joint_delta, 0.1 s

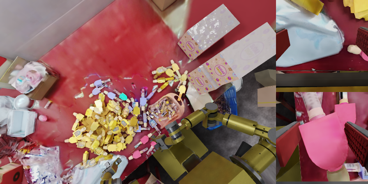R joints -41 111 -159 73 -133 83 -6, 315 123 123, -4 41 -91, 99 -8 -8, 57. L joints -121 -83 108 -117 -24 143 -33, 406 441 127, 0 1 -100, 2 -100 -1, 83. Camera 603 42 1304, 8 -6 -100, -64 -77 0

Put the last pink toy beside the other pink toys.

R474523485514489500489480
